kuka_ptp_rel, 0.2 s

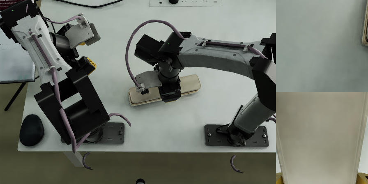R joints 58 94 60 -57 1 -46, 144 -1 49, -1 -2 -100, 97 24 -1, 56. L joints 34 72 63 -89 37 101, 191 237 180, 25 -56 -79, -90 -43 1, 79. Camera -186 87 851, 36 0 -93, 2 -100 1

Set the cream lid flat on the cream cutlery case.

R: PTP_REL {A1 0.14, A2 0.36, A3 -0.59, A4 1.02, A5 -0.01, A6 0.11}
R: GRIP(44.6)
L: GRIP(79.7)
